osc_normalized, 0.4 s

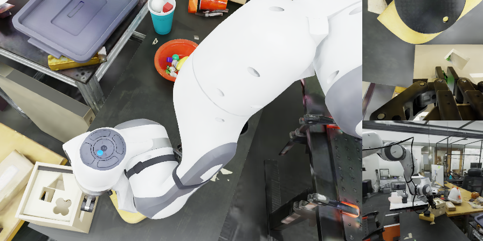R 733 72 97, 30 -2 -95, 10 100 1, 11. Camera 503 243 868, 2 -45 -89, -100 -7 1

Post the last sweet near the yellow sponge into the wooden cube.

[0.004, 0.001, -0.010, 0.000, 0.000, 0.000, 0.44]
